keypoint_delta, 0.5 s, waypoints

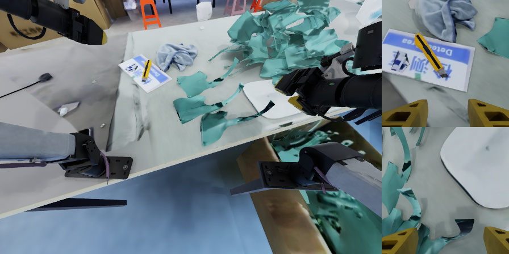R 274 266 273, -15 69 70, 80 50 -32, 56. L -283 173 433, 40 68 62, 84 0 -54, 33. Camera 415, -2 85 52, 100 2 0

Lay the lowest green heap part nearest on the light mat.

R540408530489512485500511485 L500501500505499497497500502
